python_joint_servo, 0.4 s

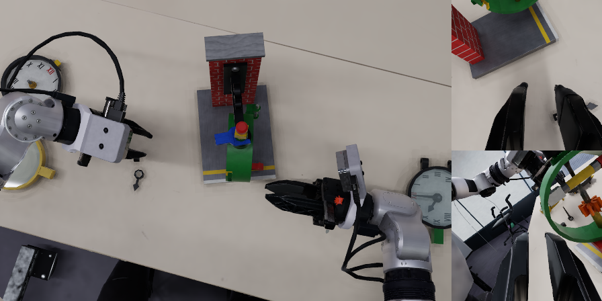R joints -31 -41 21 23 57 24 84, 248 -77 109, -1 99 10, 79 7 -61, 15. L joints -46 66 -39 9 -25 -6 -67, 288 119 85, 7 -73 -68, -97 12 -23, 23. Camera 142 -30 848, 20 4 -98, 18 -98 0
right.servo_j([-0.545, -0.715, 0.375, 0.397, 0.990, 0.412, 1.473])
right.gripper.move(0.015)
left.servo_j([-0.794, 1.144, -0.676, 0.160, -0.435, -0.107, -1.171])
left.gripper.move(0.023)

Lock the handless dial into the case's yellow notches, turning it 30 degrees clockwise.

right.servo_j([-0.564, -0.693, 0.417, 0.460, 0.724, -0.294, 1.486])
right.gripper.move(0.014)
left.servo_j([-1.057, 1.190, -0.850, 0.290, 0.080, -0.179, -1.308])
left.gripper.move(0.024)
